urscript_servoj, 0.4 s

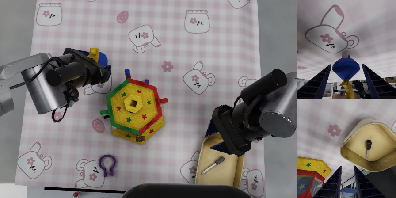R joints -32 -57 30 -120 -81 89 24, 246 -145 83, -14 30 -94, -88 -48 -2, 29. L joints -66 65 -82 -100 52 34 -131, 473 169 37, 43 -25 -87, 50 86 0, 72. Camera 162 15 968, 21 1 -98, 3 -100 0
servoj([-0.5627, -0.9880, 0.5198, -2.0886, -1.4068, 1.5472, 0.4221]) # right
rq_move(183) # right
servoj([-1.1459, 1.1370, -1.4349, -1.7406, 0.9108, 0.5852, -2.2872]) # left
rq_move(77) # left

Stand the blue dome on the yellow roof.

rq_move(180) # right
servoj([-1.1437, 1.1367, -1.4351, -1.7391, 0.9076, 0.5834, -2.2872]) # left
rq_move(211) # left
